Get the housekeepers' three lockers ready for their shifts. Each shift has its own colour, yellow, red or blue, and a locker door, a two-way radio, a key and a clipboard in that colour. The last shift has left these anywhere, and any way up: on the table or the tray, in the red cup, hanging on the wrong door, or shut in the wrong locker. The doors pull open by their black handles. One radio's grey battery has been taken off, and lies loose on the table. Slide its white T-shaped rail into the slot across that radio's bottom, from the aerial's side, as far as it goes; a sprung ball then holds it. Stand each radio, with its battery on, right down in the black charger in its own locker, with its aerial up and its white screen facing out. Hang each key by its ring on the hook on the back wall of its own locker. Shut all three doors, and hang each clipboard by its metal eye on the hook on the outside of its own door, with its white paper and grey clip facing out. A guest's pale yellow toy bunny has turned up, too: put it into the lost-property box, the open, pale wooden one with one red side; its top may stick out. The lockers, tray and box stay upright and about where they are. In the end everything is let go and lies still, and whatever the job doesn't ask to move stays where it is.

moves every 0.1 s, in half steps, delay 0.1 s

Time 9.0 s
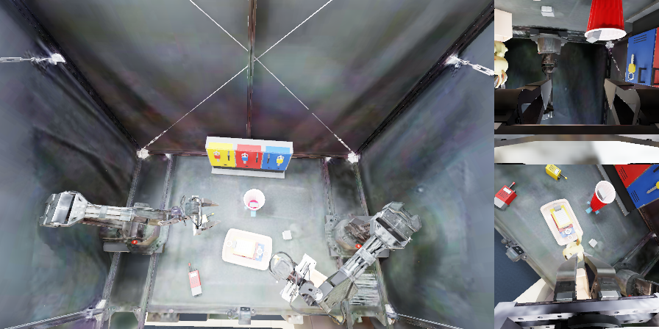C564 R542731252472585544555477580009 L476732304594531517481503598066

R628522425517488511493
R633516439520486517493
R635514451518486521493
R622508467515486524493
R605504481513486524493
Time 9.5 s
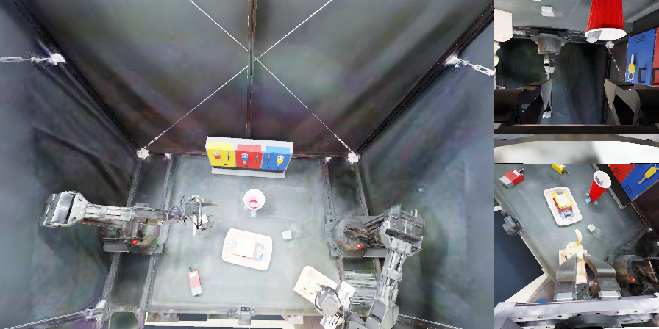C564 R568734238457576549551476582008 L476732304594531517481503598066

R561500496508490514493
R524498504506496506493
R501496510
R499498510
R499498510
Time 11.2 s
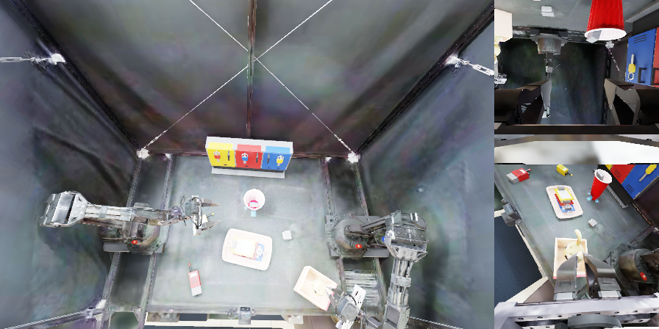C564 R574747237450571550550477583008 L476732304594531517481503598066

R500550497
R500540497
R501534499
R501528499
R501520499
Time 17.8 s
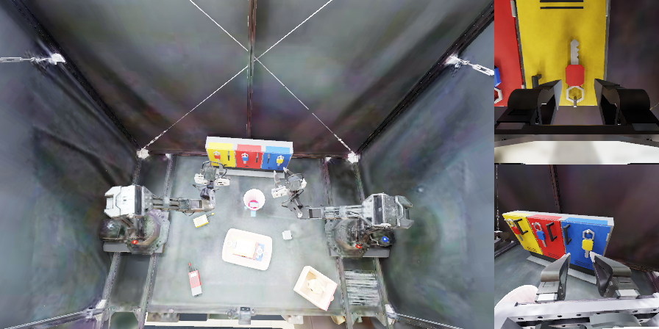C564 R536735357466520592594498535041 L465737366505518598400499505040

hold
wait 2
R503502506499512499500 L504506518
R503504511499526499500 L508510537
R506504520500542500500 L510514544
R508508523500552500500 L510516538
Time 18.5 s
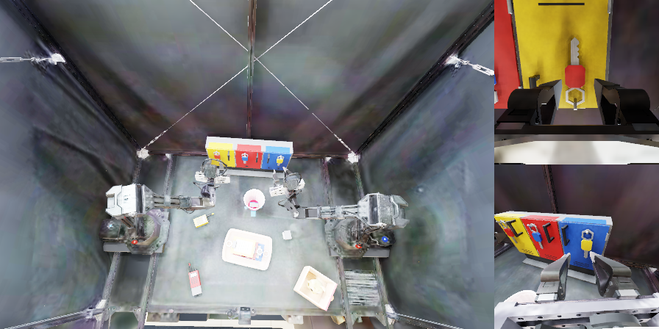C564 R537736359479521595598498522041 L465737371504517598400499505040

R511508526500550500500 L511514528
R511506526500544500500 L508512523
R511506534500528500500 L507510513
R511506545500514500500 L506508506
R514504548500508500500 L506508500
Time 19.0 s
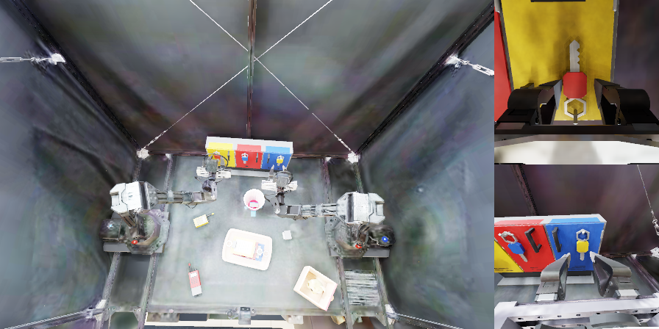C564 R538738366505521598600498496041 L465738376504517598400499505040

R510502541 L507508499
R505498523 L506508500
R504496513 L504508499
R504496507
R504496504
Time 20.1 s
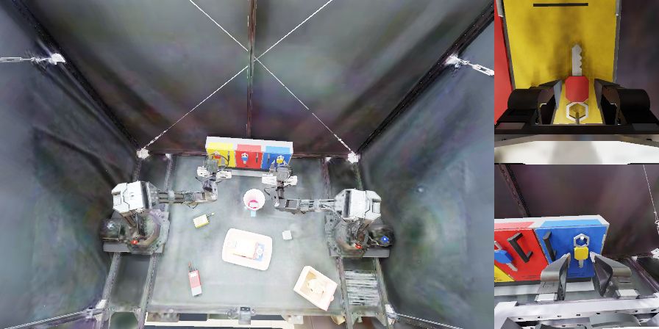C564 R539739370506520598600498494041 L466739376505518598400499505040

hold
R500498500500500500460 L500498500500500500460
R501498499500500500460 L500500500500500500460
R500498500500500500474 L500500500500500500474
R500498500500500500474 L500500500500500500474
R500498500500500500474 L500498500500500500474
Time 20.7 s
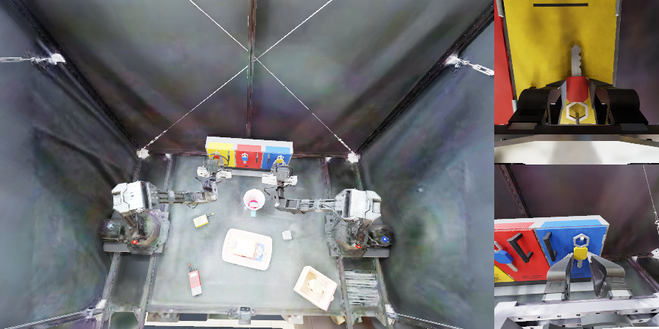C564 R539738370506520598600498495028 L466739376505518598400499505027

R501488499 L500486500
R501476499 L500474500
R501482499 L499474501
R500490500 L500478500
R499496501 L497486500
L500486500
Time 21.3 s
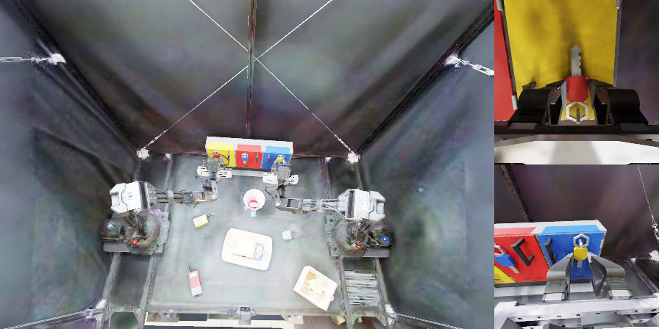C564 R539735370506520598600497495028 L466737376504518598400499505027

L500486500
L499492501
L497494500
hold
hold
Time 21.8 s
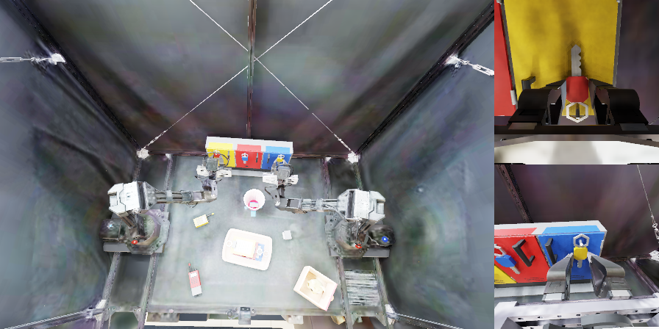C564 R539735370506520598600498494028 L466736376505518598400499505027

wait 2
R499502490 L500502489
R499500482 L497502480
R497502475 L499500476
R495500477 L496504482
R497500480 L494506483
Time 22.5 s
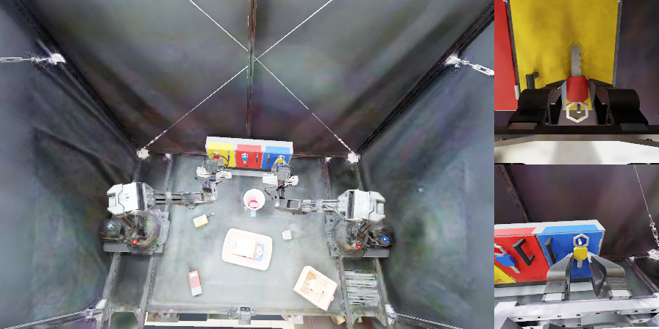C564 R539735368507521598600498493028 L466735373505517598400500505027

R499500479 L494506483
R500502477 L494506480
R499504476 L493506479
R500504477 L493506482
R502504484 L496504487
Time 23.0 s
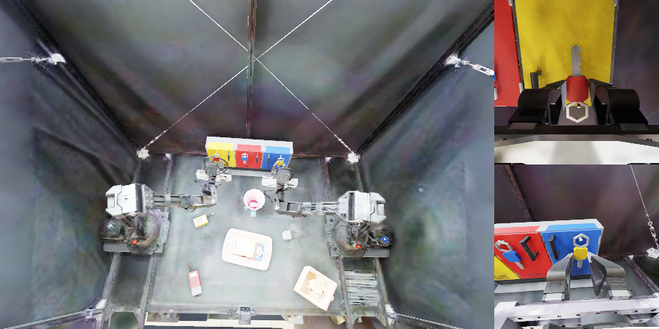C564 R539735365507520598600498494028 L466735370505517598400500505027

R503504489 L496508493
R503504492 L496506496
R503504492 L494506497
R503504492 L494508497
R503504494 L494506497
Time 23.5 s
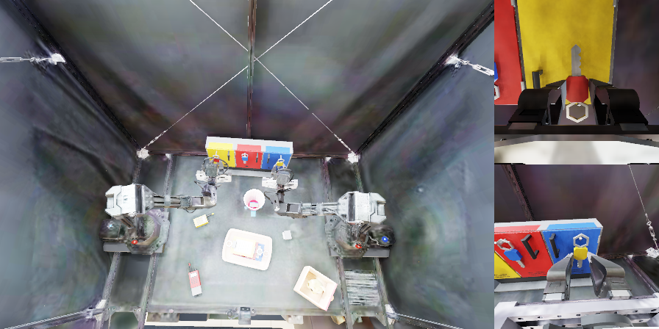C564 R539735364506520598600498494028 L466735369505517598400500505027

R501502496 L497504497
L499502499
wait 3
R477500486489508508490 L507514473494514491490
R455500471477516517490 L516526448489526486490
R424498446464518524490 L530540417480540480490
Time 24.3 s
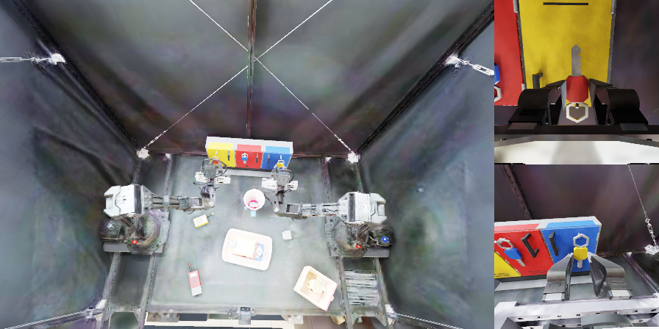C564 R535735360511529595599503488028 L467739364515521597401507514027

R409498427455518528490 L537546398472548477490
R420498430459512524490 L543548387466552477490
R435498443467508518490 L545546383465552479490
R451498456474504514490 L545544380463552483490
R455496463477502511490 L545542374462552484490
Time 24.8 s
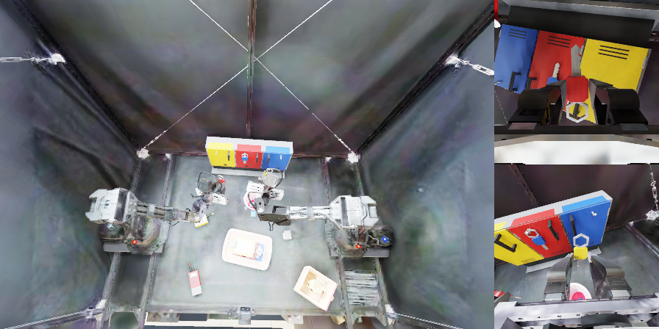C564 R522736348513554583596513477028 L478748338554537575417533544027

R458496463479498510490 L543540367459550490490
R458496463480498508490 L539538363459550493490
R459496464480498508490 L536534357459550498490
R459496464480496508490 L531534355459550504490
R461498466482496507490 L525530349459550510490
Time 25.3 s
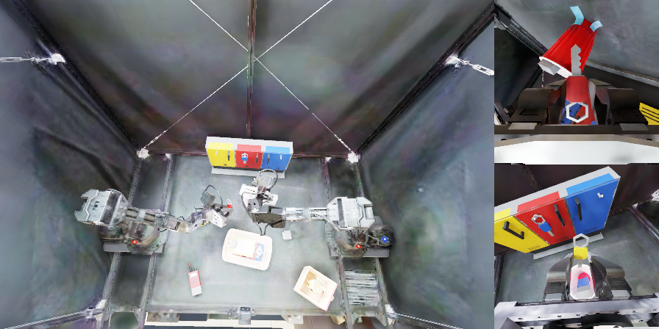C564 R515737340509567574596515475028 L487756306578553534438555556027

R458498466482496507490 L518528345459550512490
R462498470482496507490 L512522345462548518490
R466498474484496507490 L510516345464548521490
R468500476484496507490 L503514346466548528490
R468502476486496506490 L498516353470546535490
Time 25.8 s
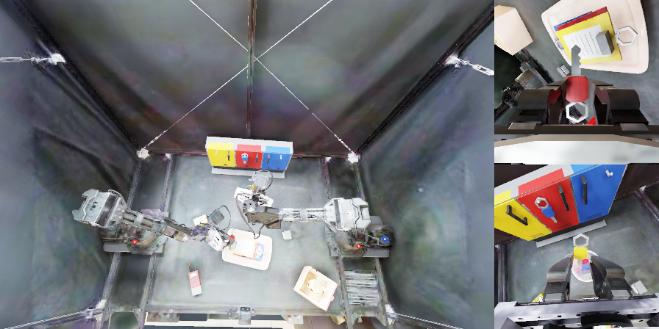C564 R509738334506575565596515474028 L488760275574567492448564557027

R468502476484494504490 L494520363478544544490
R466502474484494504490 L490522373487542549490
R468504476484494504490 L491526397500538554490
R468506479486494506490 L495528412507532558490
R468508479486496506490 L505530439512522555490
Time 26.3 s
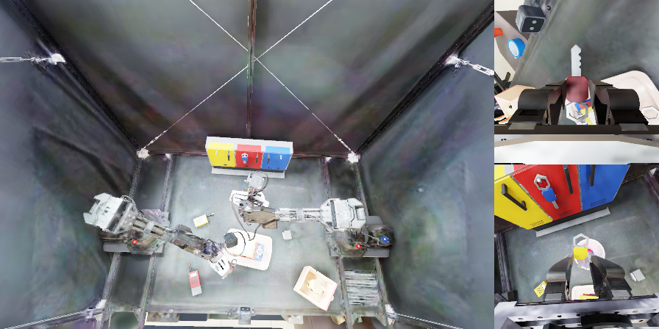C564 R504740328503583555596513475028 L485767246533589468441546566027

R466508480484496504490 L510530456518514552490
R468508481484494504490 L517530475519508545490
R469510483484494504490 L521530485521504541490
R466514483483496506490 L524530490520500534490
R462518481480496506490 L524532493520498531490
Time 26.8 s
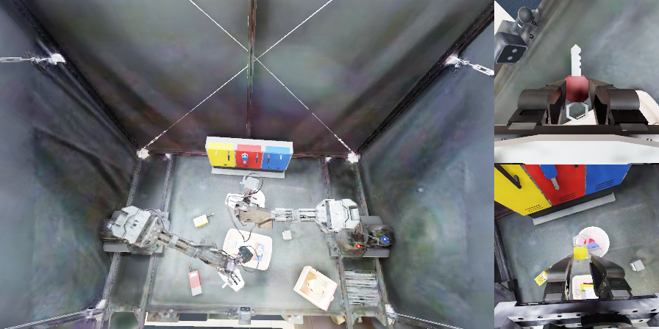C564 R499745322501590544597511477028 L487774242501598481432515572027

R462522484480496506490 L523538495517498528490
R465520487480496506490 L521544496514496526490
R463524488479496504490 L514554497508498517490
R462524490479498504490 L510560496504498507490
R460530491477498505490 L509546494
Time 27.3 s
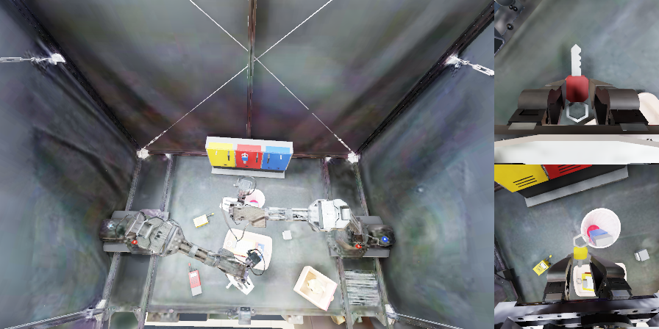C564 R493752317500595531597508478028 L488785243487598489430499571027

R460534488476498507490 L509532494
R455544486470498507490 L504516496
R448552481466498508490 L503508497
R441566480460498508490 L503502497
R437576478455498508490 L504502496
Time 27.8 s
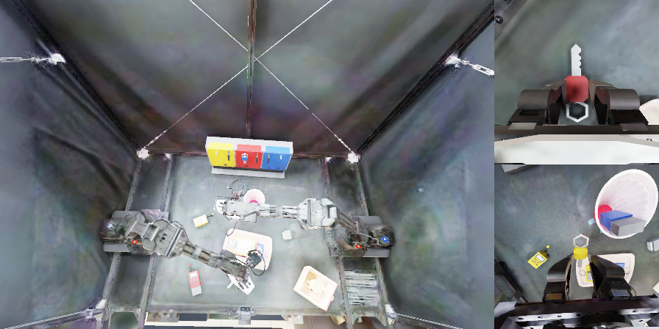C564 R485765311499600508597503478027 L489789242487599489430499571027

R438584480453500510490 L504502496
R442588484455502511490 L503502497
R458578494472504511490 L503502497
R470564501484502510490 L503502497
R479538504494500508490 L503502497
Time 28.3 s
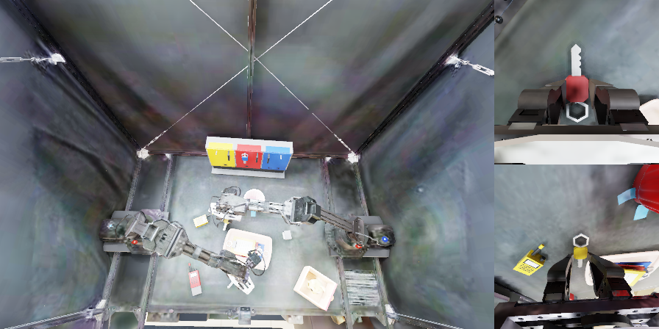C564 R476787306496598481597500477027 L489789242487599489430499571027

R487526507497500506490 L503502497
R491508508500502506490 L503502497
R494506508
R497506508 L501504499
R497506508
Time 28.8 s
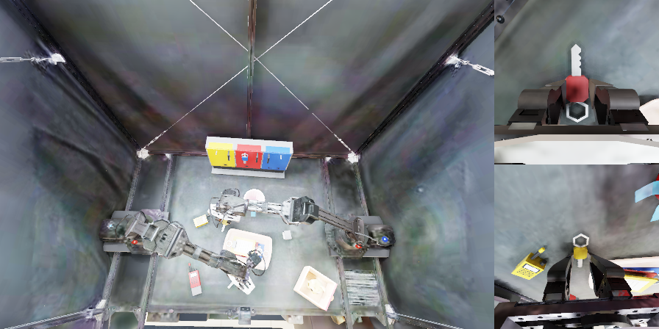C564 R475788306494598480597502477027 L490789242487599488430499571027

R497506508
R497506508
R497506508
R497506508
R497506508
R499506507
R499506507
R499506507
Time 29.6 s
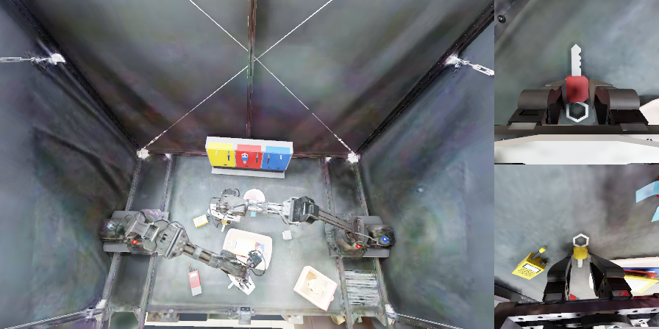C564 R475788306493598480597502477027 L490789242488599488430499571027

R499506507
R499506507499500501514 L497502500501502501514
R500506508499500501514 L499502499500502500514
R497504508499500501511 L497504500501500501511
R503506506 L496504504
R504506507 L494502506
R504506507 L496502504
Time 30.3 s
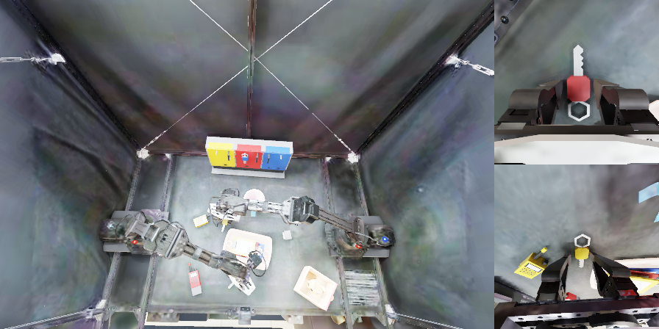C564 R474788306492598480597503477039 L490789241488599488430500571039

R504508504 L496502504
R504492507 L497486506
R504478510 L500470508
R506466511 L504438516
R500452514 L513408518499500496500
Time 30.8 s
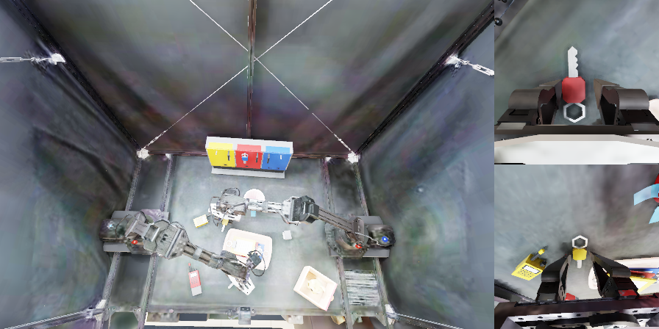C564 R477788306496598479597500477040 L488788243484598490431495572039

R496434516503500506500 L502374548502502487500
R493420518503500509500 L487360578504502482500
R496408521504498510500 L488398562502502484500
R500404525506498511500 L494444534500500492500
R504408527506496511500 L498476513
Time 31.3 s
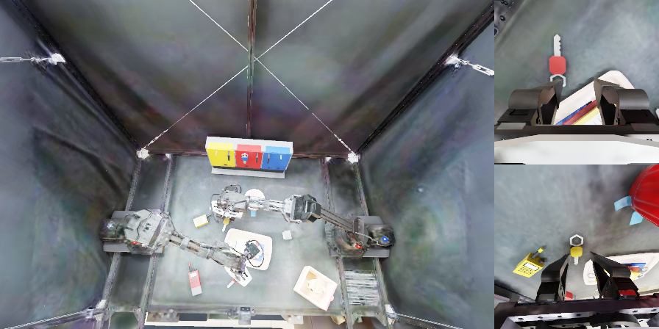C564 R479779310497598481598498479040 L486769252489599493431498573039

R510416527507496510500 L500480506
R515426524506496509500 L503480506
R517428520506496509500 L501480504
R518430521507496507491 L503486506
R518432521506496506491 L501492504
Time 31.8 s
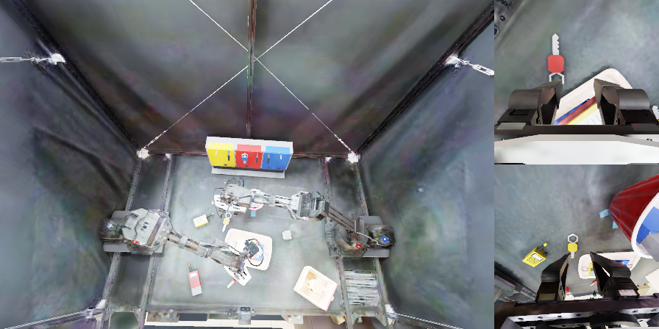C564 R483770313497599484598500482037 L486768252490599493432499573039

R518434521506496506494 L483458542503500494500
R520436523506498506500 L461426578507502490500
R517440520504498507500 L450406606511502489491
R513446518506498509500 L444410614513502490491
R511452517504498507500 L450430597513502493494
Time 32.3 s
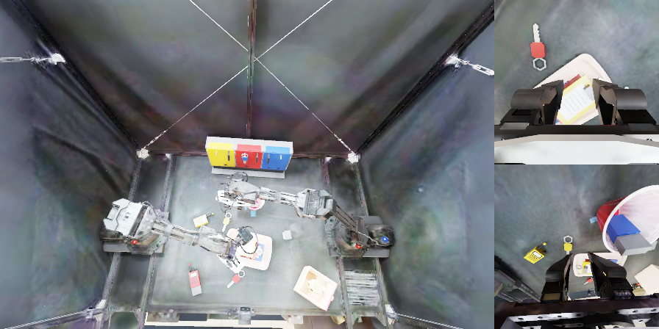C564 R489763317498599486599500485031 L478750271498600499433499574031

R510452516506498506500 L457446579510500496500
R511452517506498506500 L461460569510500499500
R511452514504498507500 L464464569510498499500
R513454516504498507500 L466466570510498499500
R513454516504498507500 L466466570510496499500
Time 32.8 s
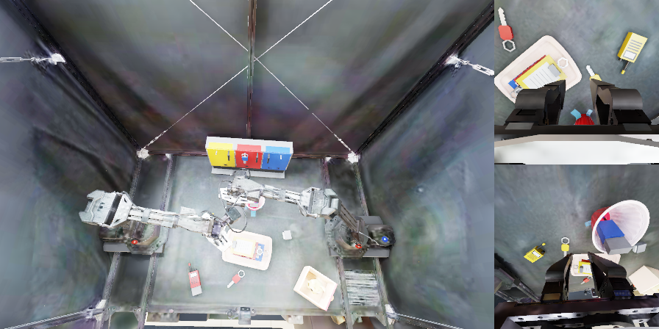C564 R492759320498599488599500487031 L470740286501600505433497574031

R513454516506498506500 L467466572511494500500
R513454516506498506500 L467466572510494501500
R515452518507498507500 L465462587513492502500
R520450520507498507500 L464456600513488502500
R528446528508496506500 L471450621514480500500
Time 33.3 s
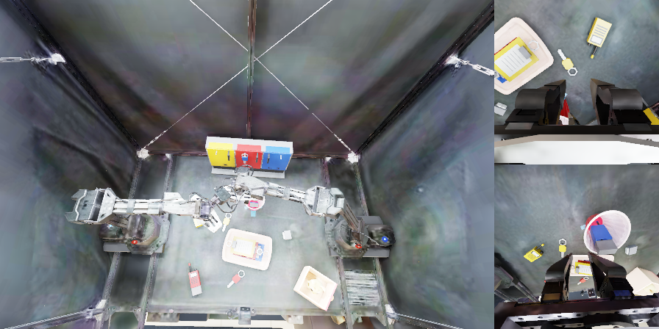C564 R496753323499600492599500490031 L460729307501599514428491568031

R534440534510496504500 L482444633516476499500
R541436538513496504500 L507448644516470496500
R544436538514494506500 L527456647514468492500
R556432548516492504500 L551482649513466490500
R566424561521490504500 L568498649511468489500
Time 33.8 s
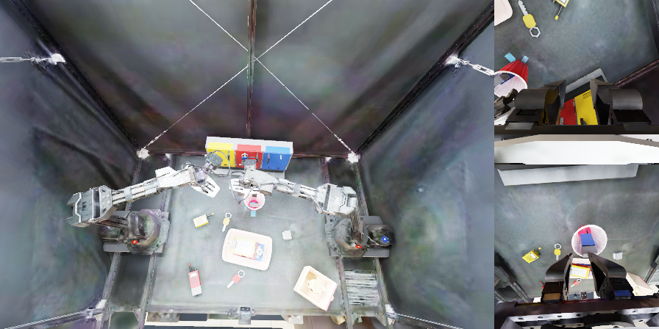C564 R507744331500600501600500496031 L462719338502597525413490549031

R580418581525490503500 L580518641510470487500
R590418594530486502500 L584530634509472483500
R584424611534484500500 L583540621509476483500
R571428618535480502500 L577544609509478483500
R543446612530478504500 L553530568506486489500
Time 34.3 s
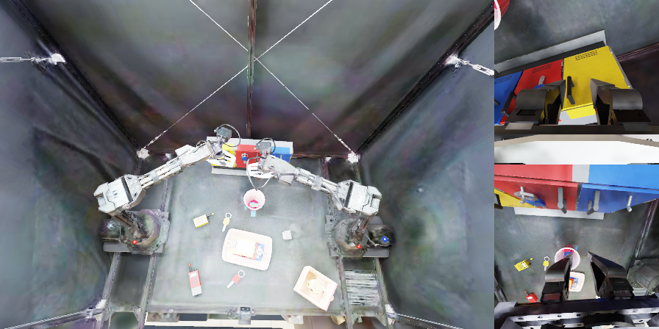C564 R523731351501598520600498509031 L475724363507595531405497532031

R523456603527478507500 L529516533503494494500
R507470564517486506500 L517506511
R500476528508496506500 L513506507
R496480507506498506500 L513506507
R493480504504498507500 L513506507
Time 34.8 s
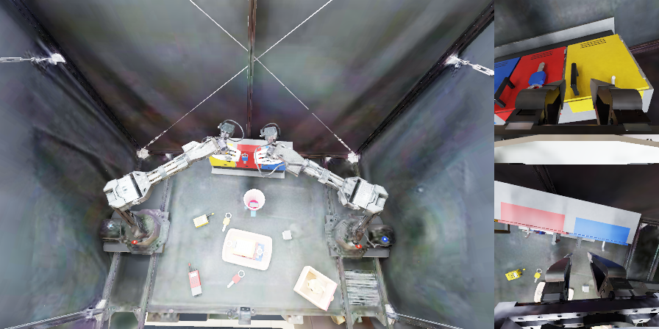C564 R526728363498596529598497519031 L478726366509594533404499529031

R493480504504498507500 L508504506
R494480503503500506500 L504502501
R497486503
R496486501
R499490501
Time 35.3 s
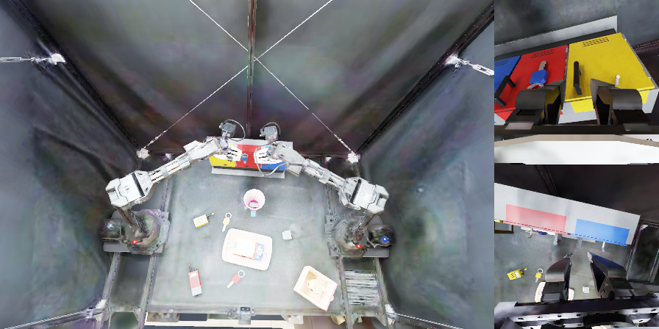C564 R526726364496595529598499519031 L479726367509594533404499529031

R499492501
hold
hold
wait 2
R499520510 L501518507
R497538514 L503538514
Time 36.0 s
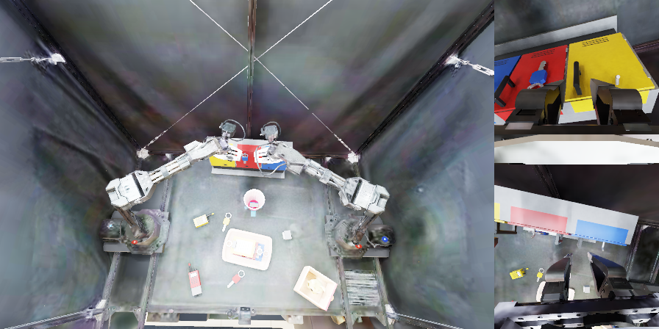C564 R525726365494595531598500519031 L480727367510594533404500529031

R500548517 L500546517
R501556513 L496546516
R501552510497500494500 L493540513
R501548507497500494500 L491534511
R503536503497500494500 L490524507
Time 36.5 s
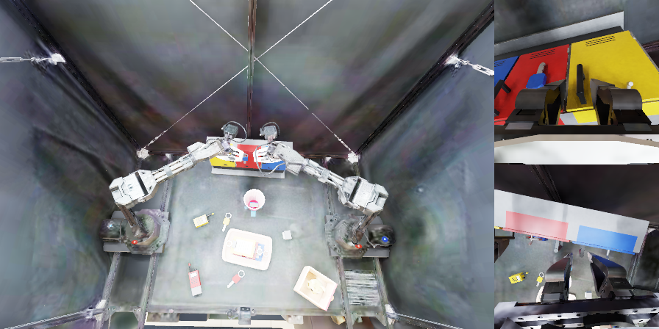C564 R524731367493595531598501519031 L481734370510594534405500530031

R504528501 L490516504
R506524497497500494500 L489512503
R507524499497500494500 L489510500
R506524497497500494500 L489510500
R506522497497500494500 L490510501
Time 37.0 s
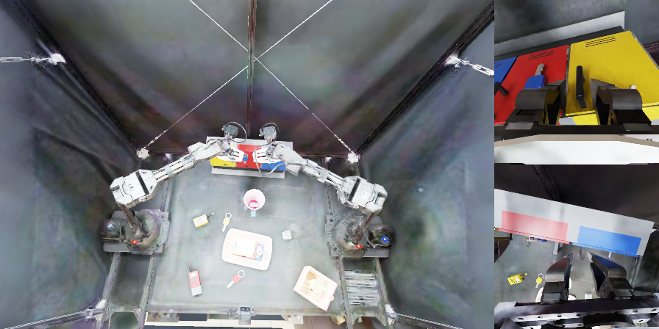C564 R524733367493595531598501519031 L481735370510594533404499530031

R504516499499500496476 L493506501499498501476
R503508500499500499476 L494502503499498501476
R501506499499500499488 L497502500499498501488
R500504500
hold
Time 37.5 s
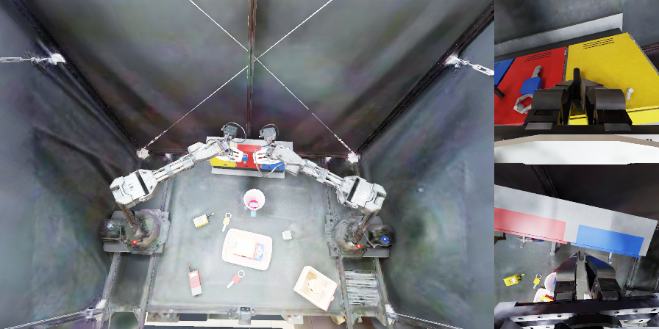C564 R525734367495595530598499519009 L480735370509594533404499529009

hold
R503504486500488500500 L493502487500512500500
R507502473500476500500 L489502474500524500500
R513502456501462499500 L481500457500538500500
R519502445501454499500 L473500450499546501500
R534502432501440499500 L457500442499560501500
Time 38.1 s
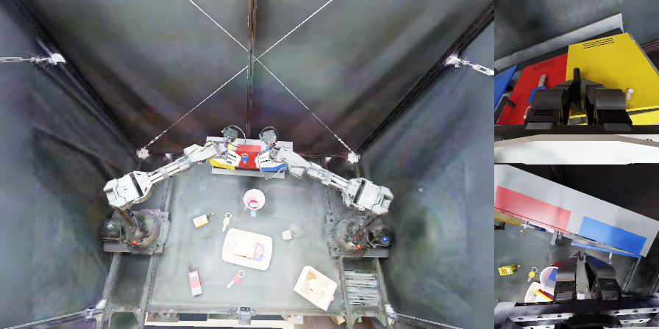C564 R526734362488595529592500539009 L478735365515594531412499548009

R550502425500430497500 L444500435499570499500
R561502431499426499500 L431500444497570497500
R571504441499428499500 L427500454497564497500
R572502457499436501500 L427498468497560497500
R575502468499440501500 L425498478497558497500
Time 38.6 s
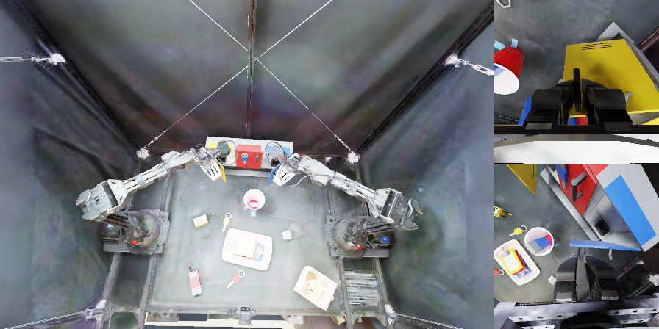C564 R539734347474595516549499587009 L464735352529594516457498590009

R574502481500444500500 L425500490497556497500
R574502489499446499500 L425500498497554497500
R574502501499448499500 L426500508497554497500
R572502508499448499500 L426500516497554497500
R572504516497448500500 L428498526497554497500
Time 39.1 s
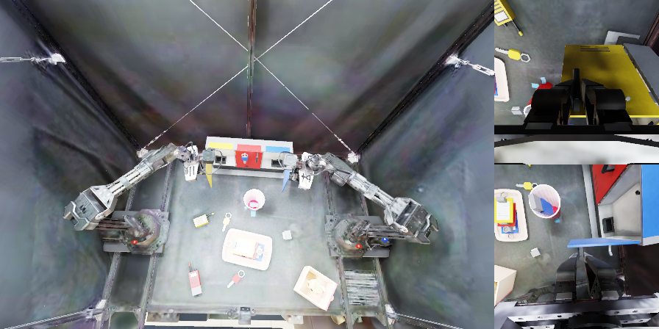C564 R552734345470595504508498600009 L450735350533594501501499600009

R571504523497446500500 L430498535497556497500
R563502530497452500500 L443498539497550497500
R551502531497458497500 L454500539496544499500
R539502529497464497500 L467500535496538499500
R534502529497468497500 L471500534497534500500
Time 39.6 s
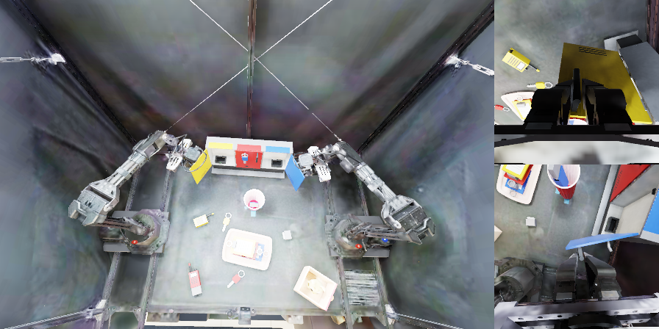C564 R565734350471595491466498594009 L437735358531594486543499590009

R521500519497482500500 L481498524499518499500
R511500511497494500500 L490500513499506499500
R506500506 L494500508
R503500506 L496500507
R504500504 L496500507
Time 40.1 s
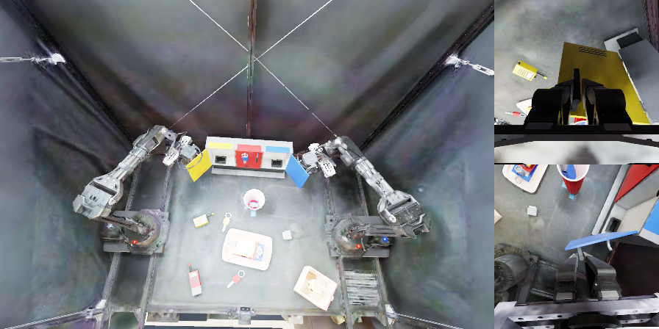C564 R567734351471595489461499592009 L436735359530594484548499587009

R503500503 L496500507
L496500507
L496500507
L494500506
L496500507
